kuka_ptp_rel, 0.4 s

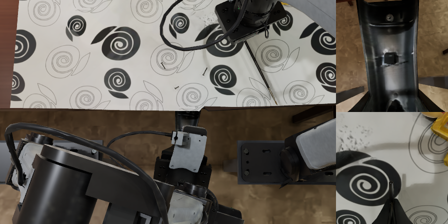R joints 22 94 54 -51 0 -2, 241 -133 38, -1 -1 -100, 41 -91 1, 3. L joints -108 116 44 -26 -37 -102, 24 -27 -59, 60 -7 -79, -14 -99 -2, 38. Camera -14 -1 725, 15 1 -99, 0 -100 -1

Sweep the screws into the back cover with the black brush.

R: PTP_REL {A1 7.86, A2 10.42, A3 10.32, A4 1.76, A5 -0.30, A6 1.39}
R: GRIP(0.0)
L: GRIP(0.0)
